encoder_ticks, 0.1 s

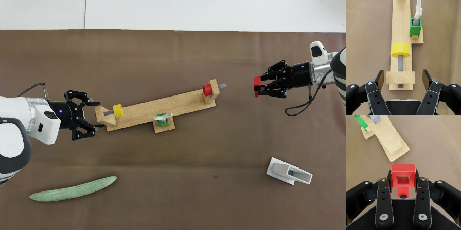R joints -2 29 -4 -92 52 107 -95, 669 -283 131, -2 74 -67, 92 -25 -29, 37. L joints -12 -1 3 -126 -45 127 98, 553 247 184, 12 -57 -81, -97 -23 1, 70. Camera 454 24 877, 14 -1 -99, -1 -100 1
2026,2377,2000,997,2640,3260,962,37,1911,2032,2087,618,1534,3491,3167,70

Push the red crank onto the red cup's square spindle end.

1979,2424,2042,1043,2699,3177,817,0,1910,2042,2086,612,1530,3514,3188,70
